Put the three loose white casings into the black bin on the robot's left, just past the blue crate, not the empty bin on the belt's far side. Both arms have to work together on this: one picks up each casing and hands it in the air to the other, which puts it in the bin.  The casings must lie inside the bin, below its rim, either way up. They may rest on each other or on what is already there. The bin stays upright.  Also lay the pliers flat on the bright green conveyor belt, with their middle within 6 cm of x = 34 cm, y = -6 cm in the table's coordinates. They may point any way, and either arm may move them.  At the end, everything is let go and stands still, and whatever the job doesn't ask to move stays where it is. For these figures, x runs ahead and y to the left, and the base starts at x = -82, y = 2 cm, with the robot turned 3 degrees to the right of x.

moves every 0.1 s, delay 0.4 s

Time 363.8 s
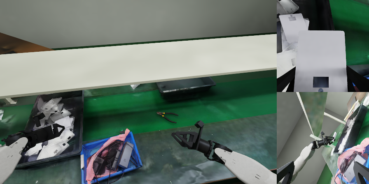C545 R541650328409483537500591542088e646624222 L387671348516571568594468510067e376615203 E500544

L464506513497496510490
L465507514497496510490e497494521
L466509514496495510490e499495523
L478501511498497507490
L481499512500498504490
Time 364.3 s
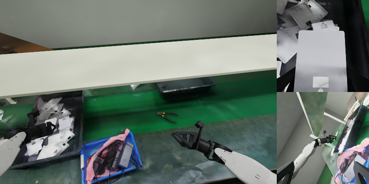C545 R541650328409483537500591542088e646624222 L371676352499577564597486519067e375613211 E500544

L483505510500499503490
L480509509499498503490
L490505506
L496504507
L496505507e500497508
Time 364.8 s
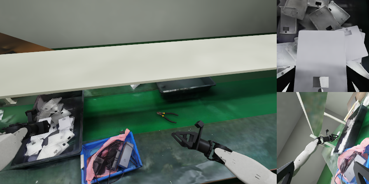C545 R541650328409483537500591542088e646624222 L359681356487579560597498524067e375613218 E500544

L494506506e500496509
L495504505
L494501506
L495500507
L496502506
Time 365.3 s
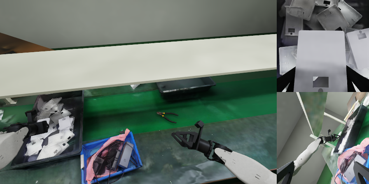C545 R541650328409483537500591542088e646624222 L356687358486580558597499525067e376614222 E500544

L498505504
L499502503
L500498503
L500497502
L500498502
